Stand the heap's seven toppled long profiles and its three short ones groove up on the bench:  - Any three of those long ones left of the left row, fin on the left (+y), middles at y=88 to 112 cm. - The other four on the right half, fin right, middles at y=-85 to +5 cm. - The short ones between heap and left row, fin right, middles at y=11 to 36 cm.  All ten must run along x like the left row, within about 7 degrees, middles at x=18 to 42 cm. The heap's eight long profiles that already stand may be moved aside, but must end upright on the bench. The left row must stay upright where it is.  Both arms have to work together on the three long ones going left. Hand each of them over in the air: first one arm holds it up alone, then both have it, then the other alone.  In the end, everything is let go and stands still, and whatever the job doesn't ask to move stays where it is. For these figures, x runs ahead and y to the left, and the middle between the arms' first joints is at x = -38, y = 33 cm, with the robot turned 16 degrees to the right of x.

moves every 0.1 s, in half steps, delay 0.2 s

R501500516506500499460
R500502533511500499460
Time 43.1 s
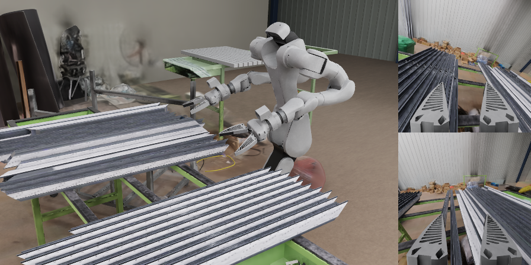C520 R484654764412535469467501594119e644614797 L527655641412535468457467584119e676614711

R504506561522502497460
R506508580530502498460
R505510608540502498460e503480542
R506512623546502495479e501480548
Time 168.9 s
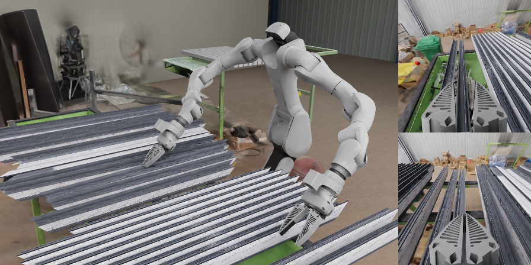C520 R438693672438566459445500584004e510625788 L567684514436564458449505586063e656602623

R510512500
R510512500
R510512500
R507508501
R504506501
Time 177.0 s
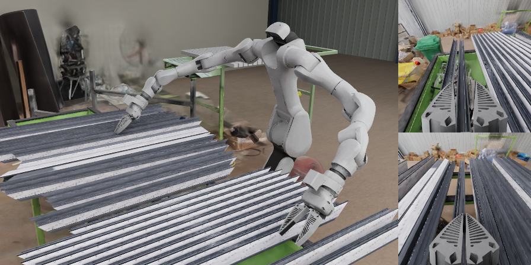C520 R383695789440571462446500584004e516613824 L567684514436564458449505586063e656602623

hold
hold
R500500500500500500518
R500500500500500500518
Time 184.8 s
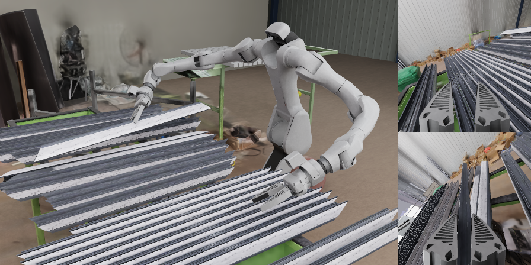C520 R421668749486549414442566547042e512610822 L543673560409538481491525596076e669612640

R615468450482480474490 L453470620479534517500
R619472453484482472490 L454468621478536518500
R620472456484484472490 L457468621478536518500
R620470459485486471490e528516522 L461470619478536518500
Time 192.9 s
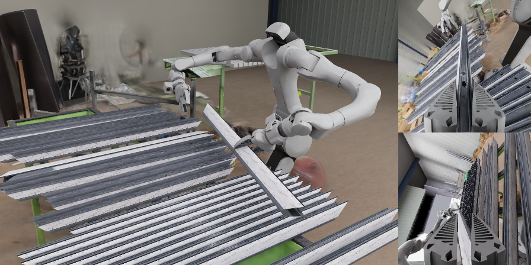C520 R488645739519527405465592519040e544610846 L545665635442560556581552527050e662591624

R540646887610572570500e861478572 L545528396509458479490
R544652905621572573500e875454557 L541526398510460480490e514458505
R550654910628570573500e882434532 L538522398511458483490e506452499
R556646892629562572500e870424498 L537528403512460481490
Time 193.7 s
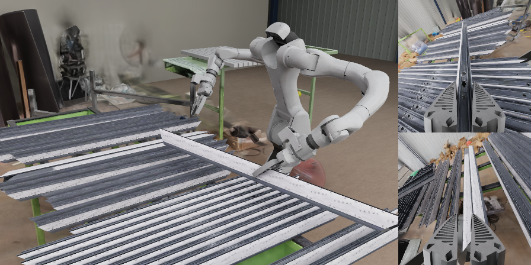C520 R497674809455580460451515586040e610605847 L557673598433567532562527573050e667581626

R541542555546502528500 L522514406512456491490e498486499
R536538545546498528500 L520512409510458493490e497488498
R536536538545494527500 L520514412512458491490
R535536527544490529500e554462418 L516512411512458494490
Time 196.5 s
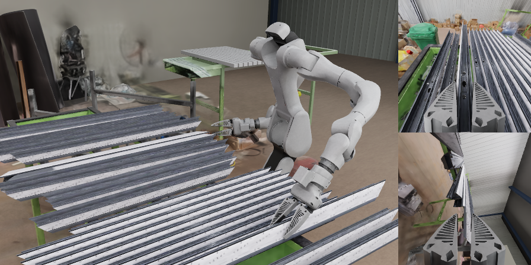C520 R520700815401512494488402518040e640616808 L561686527438570465446493584050e656589620

R473500482 L497528500
R446498466500498500500 L497556500502500501490
R435494460499496502500 L498564499
R438496462 L492552494
R455498470500496503500e488524483 L491544495500500503490
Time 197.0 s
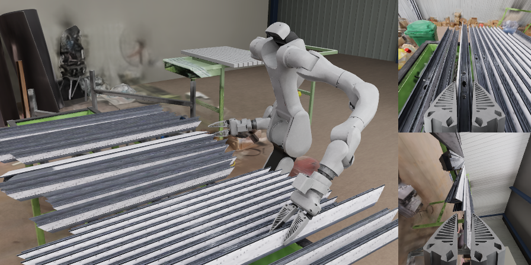C520 R512700810401512493487403518040e639618807 L561695527438571466446492584050e654592619

R467496480 L494540495
R481496493 L495528494
R491496495 L495522496500502503490
R497496498500500500460 L496510499
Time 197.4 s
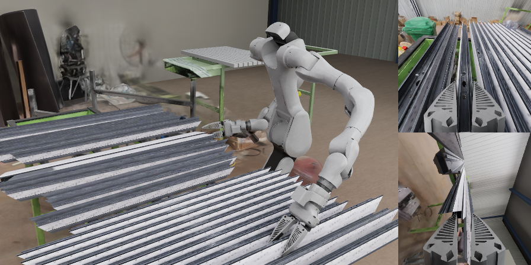C520 R505700806401511491488402518040e638622805 L560705527437570467446491584050e650596618

R498498496500500500460
R500498497500500500480 L498500499500498500514
R502498497 L500500500500498500512
R502498497e503500487 L499500502500500500511
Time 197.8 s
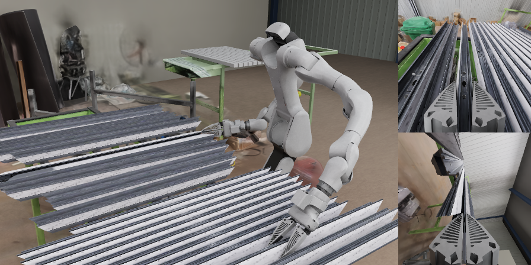C520 R505700805401511491488402518005e638622804 L560705527436570467446491584054e649597618

R501498498e503502487 L502506504
R496496505494502498496 L503506502
R495494509489502494496 L503506502
R492488514480502487496 L504492501
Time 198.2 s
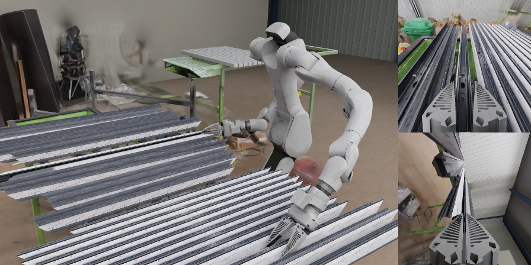C520 R505700804401511491487403519005e638622803 L559705527436569467447491584060e649597618

R500500500500500500496 L500500500
R500500500500500500496 L500500500
R498510506494504495496
R497498508495502496496 L500496497
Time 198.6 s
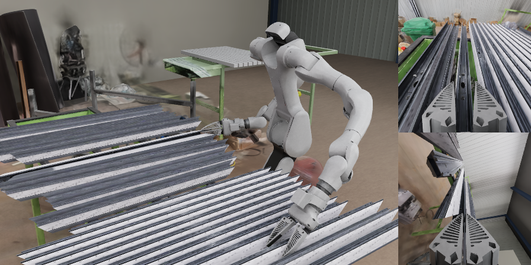C520 R504700805401513491485404522005e638621804 L560705527436570467446491584060e649597618

R504500505
R504500505
R502500507
R502500507
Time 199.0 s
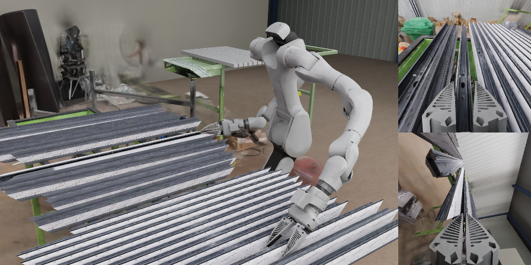C520 R504700805401514491484404524005e638621803 L560705527436570467447491584060e649597617

R501500506
R502500504
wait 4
R498498503494500498496 L501486498
R497496508489500494496 L501474498
R494494511483500489496 L503462502
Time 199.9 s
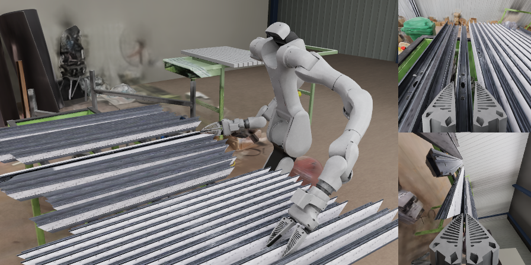C520 R504699806402515491483405527005e639620805 L560702526436569466446491584060e650595618

R493490512477500484496 L505454504
R491488515470500480496 L506446505
R489484517466498476496 L508444506
R488484519464498475496 L509456507
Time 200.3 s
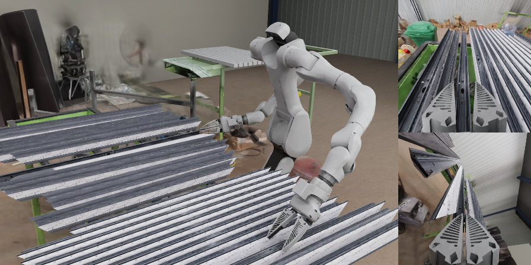C520 R501697810404525488472415544005e640616810 L560690524436569466446491584060e653591618

R489484517463498476496 L509470507
R488488516460500474496 L507488508
R485490516458498473496 L504502508
R484494518456498471495 L502506507
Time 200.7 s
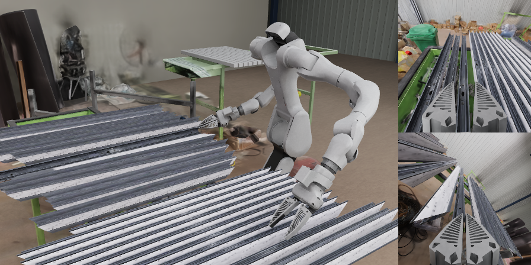C520 R499695814409537481460434564005e639610818 L561683524436569466446491584060e655588619

R482496517456498471495 L499504504
R485498513461498475495 L499504504
R486498512469498478495 L499504504
R490498507477498484495 L499504504
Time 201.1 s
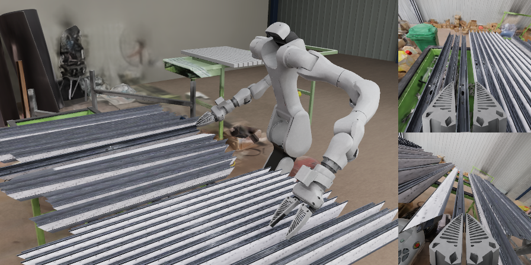C520 R496695819417546468450466580005e634607829 L561684525436569466446491584060e655588619

R494500505485498491495 L500502503
R496500502494500495495
R496500502
hold
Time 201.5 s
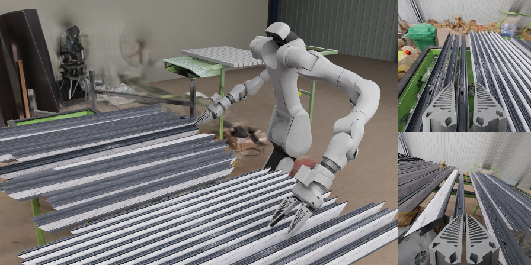C520 R495695821422549462447480583005e631606835 L561684525436570467446491584060e655588619

hold
hold
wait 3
R498498499499500502531
R498498499499500502531
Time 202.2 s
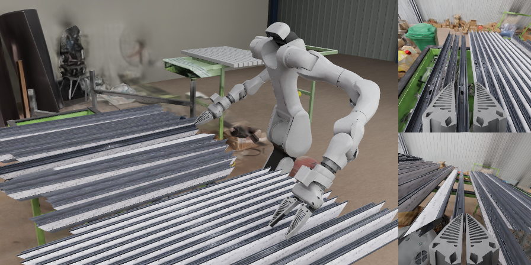C520 R495695821421549462448480583009e630606835 L561684525436570467446491584060e655588619

R500500497500498500523
hold
hold
hold
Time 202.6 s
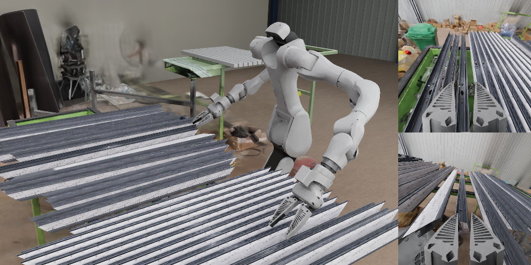C520 R494694820421549462448480583034e630606835 L561684525436570467446491584060e655588619

hold
R515490509
R532480517
R546476523
R546478523
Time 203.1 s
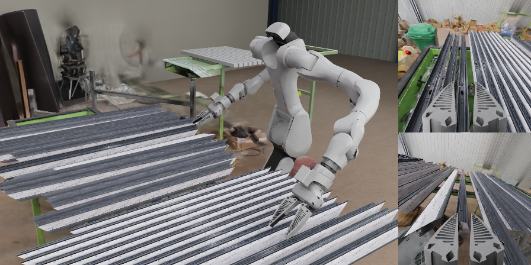C520 R498692822421549462447480583034e632603835 L561684525436570467446491584060e655588619

R546476523
R547476524
R534492518505504496533e526484472
R519508512511508496533e526494470
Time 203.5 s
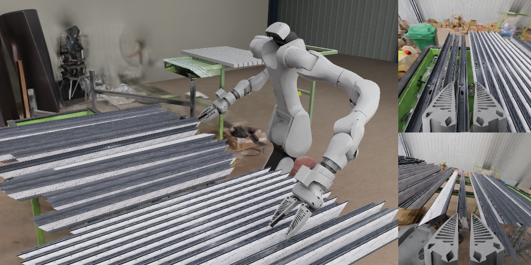C520 R505687827421549462447480583041e637598832 L561684525436570467446491584060e655588619

R515520507520512493519
R518524509527514491500
R533536503537514488500
R539540502544516489500e541486431
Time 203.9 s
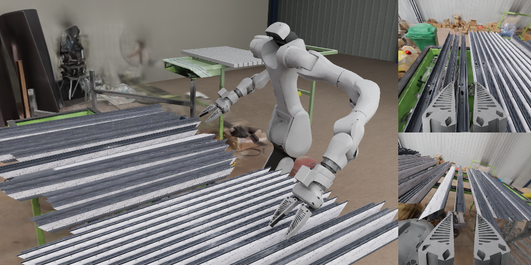C520 R508691829421557478453468582066e642595825 L561684525436570467446491584060e655588619

R540536493548510494500e541498418
R539530489547506501500
R538522474544498511500
R541518463542490517500
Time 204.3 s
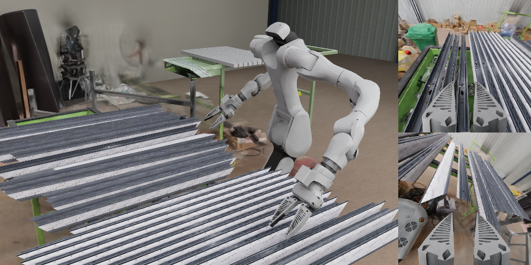C520 R516698826422562502456442569066e648592814 L561684525436570467446491584060e655588619

R543514455537484524500
R542508446532478530500e505520464
R539504439524476534500e497536475
R537502435519476537500
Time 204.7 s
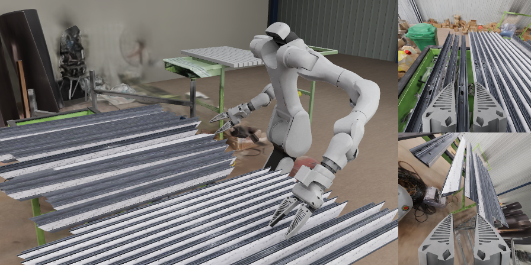C520 R523700819412548507461421547066e650594807 L561684525436570467446491584060e655588619

R528500441514478534500
R522500446510480530500
R515498458506486522500
R510500467503490515500
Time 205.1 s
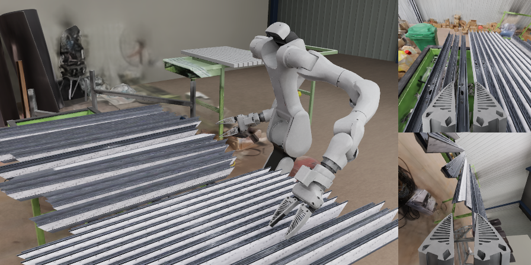C520 R529699809403525498476408532066e648601805 L561684525436570467446491584060e655588619

R506498479501494508500
R503500487e500510487
R500500490e501504486
hold
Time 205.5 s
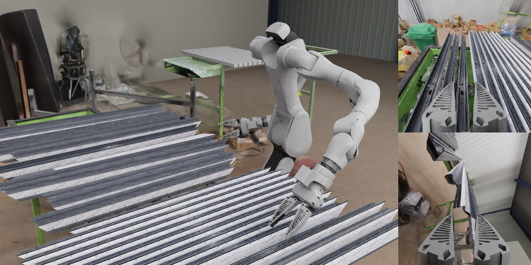C520 R530699805402518494481406530066e646606805 L561684525436570467446491584060e655588619

R501500496
R501500496
hold
hold
hold
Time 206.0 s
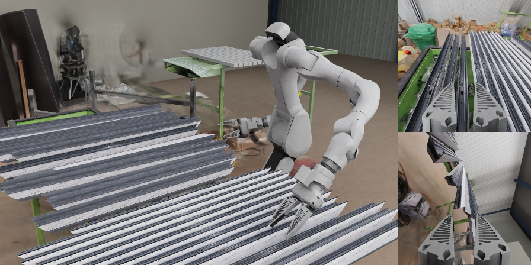C520 R530699805402518494481406530066e646607804 L561684525436570467446491584060e655588619

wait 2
R484504501500498500500
R468506498500496500500
R449502484
R439498468
R438494465e492526471
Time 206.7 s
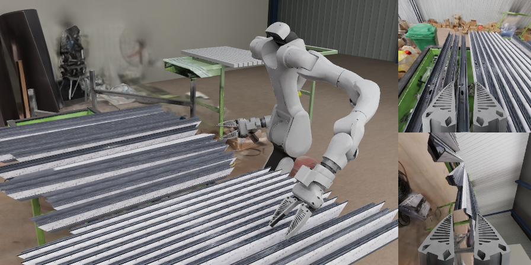C520 R525700804402519491479407529066e645609804 L561684525436570467446491584060e655588619

R443496463e493526470
R456494476
R468494486
R485498491
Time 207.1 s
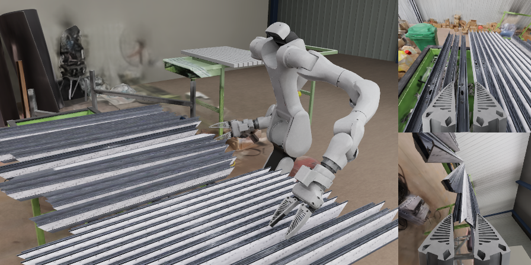C520 R514700797402518492480406529066e644613800 L561684525436570467446491584060e655588619

R492500491
R496498495500500500460
R498494496500500500460
R498494499500500500460
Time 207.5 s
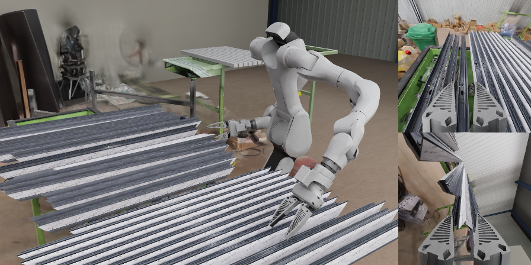C520 R513700797402518492480406529049e643614800 L561684525436570467446491584060e655588619

R502494501498500499478
R503494502498500499487
R502492504
R501496506
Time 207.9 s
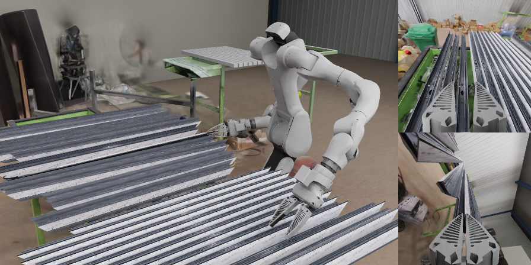C520 R512699796402518491480407530005e644614800 L561684525436570467446491584060e655588619

R501498506
R499496507495502496496
R497494510488502493496
R493488515478500486496
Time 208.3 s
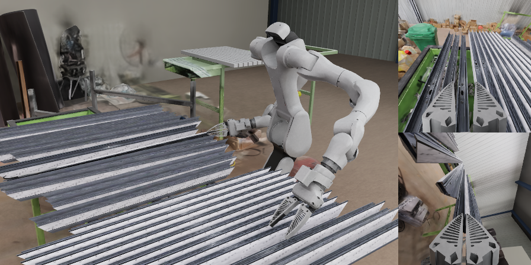C520 R512698797402520491478408532005e644612801 L561684525436570467446491584060e655588619

R490486520469500481496
R488482521461498475496
R487480523456498471496
R487482520455498470496
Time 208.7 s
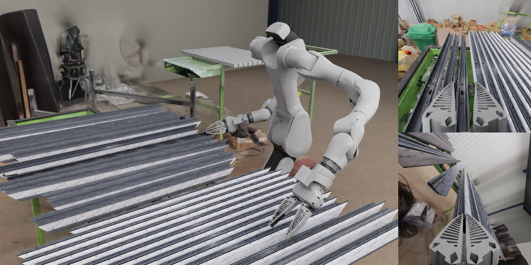C520 R509696802406532486466422553005e644608808 L561684525436570467446491584060e655588619

R488486519454498472496
R485492519452498471496
R484496518453498469496
R486500515460496474496
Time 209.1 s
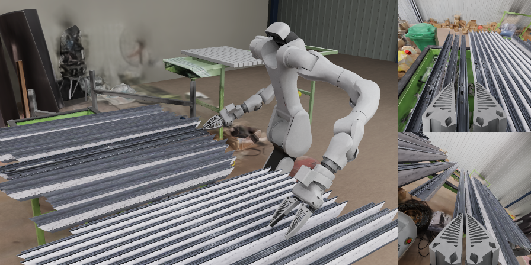C520 R506695806413543475454449572005e642603819 L561684525436570467446491584060e655588619

R490502513466496479496
R493502509477498484496
R494502508484500488496
R498502503491500493496
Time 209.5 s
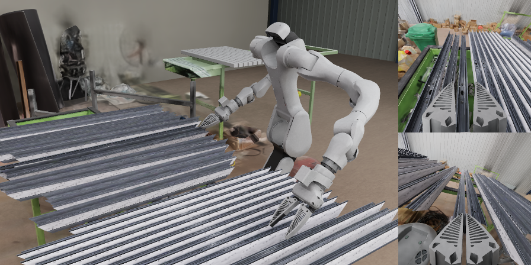C520 R503695809421548462447476581005e637601830 L561684525436570467446491584060e655588619

hold
hold
hold
hold
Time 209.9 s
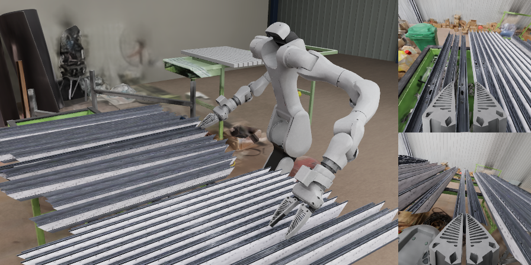C520 R503695810422549460446480582005e635601832 L561684525436570467446491584060e655588619

R502500501500500500531
R502500501500500500531
R502500501500500500523
hold
hold
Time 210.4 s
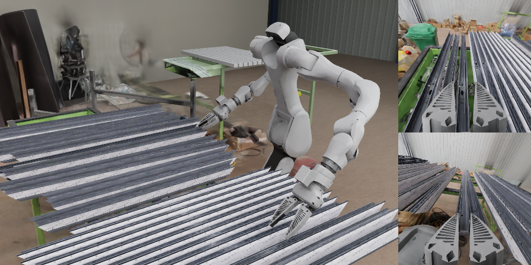C520 R503695810422549460446481582034e635601832 L561684525436570467446491584060e655588619

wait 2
R508496503
R515490507
R529482518
R538476522
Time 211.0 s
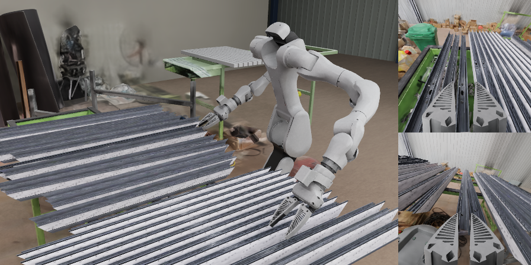C520 R504694811422549460446480582034e636599832 L561684525436570467446491584060e655588619

R549464528
R554454532e538458464
R548428527e541448456
R534408524
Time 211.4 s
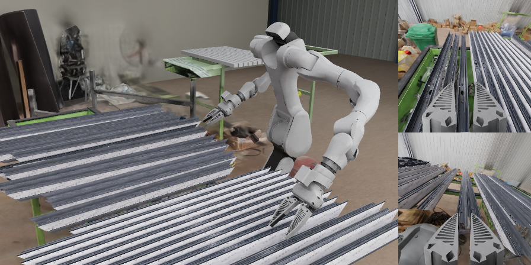C520 R514685816423549460445480581034e641590829 L561684525436570467446491584060e655588619

R526412515
R524426511e529458456
R518448506e528490448
R510464510
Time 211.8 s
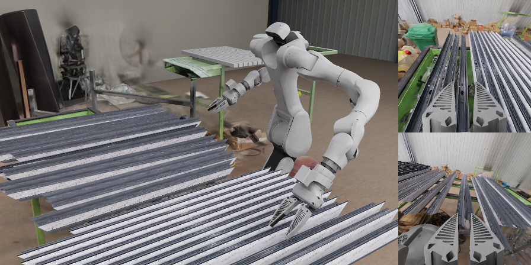C520 R518670818423548459445480581034e646581823 L561684525436570467446491584060e655588619

R502482504
R502494501e505504486
Re504508488
hold
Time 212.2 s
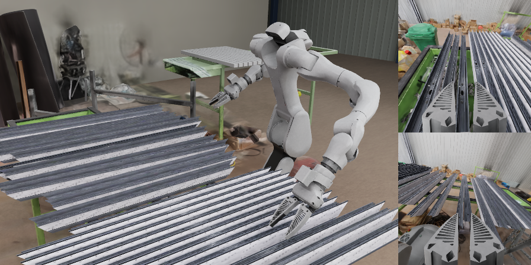C520 R520665820423549460446481582034e648580818 L561684525436570467446491584060e655588619

hold
hold
hold
hold
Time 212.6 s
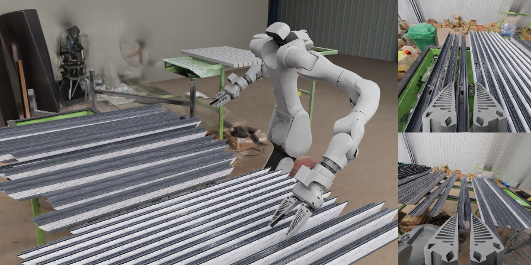C520 R519665820422549460446481582034e649580817 L561684525436570467446491584060e655588619

hold
hold
hold
hold
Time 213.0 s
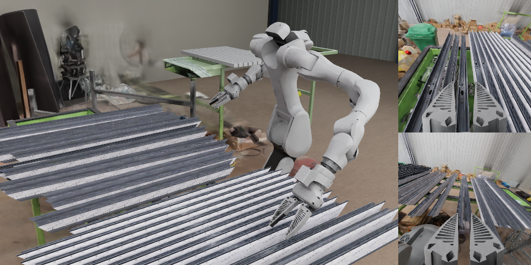C520 R519665820422549460446481582034e649581817 L561684525436570467446491584060e655588619

hold
hold
hold
hold
